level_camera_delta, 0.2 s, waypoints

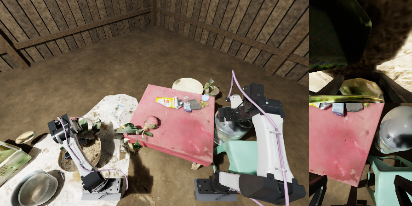R 369 562 369, 1 90 44, 100 -1 1, 90. L -598 1016 416, -27 96 -6, 57 11 -82, 45. Camera 1220, -1 77 63, 100 1 0

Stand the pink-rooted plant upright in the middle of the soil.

R500500500 L480489520506500510455
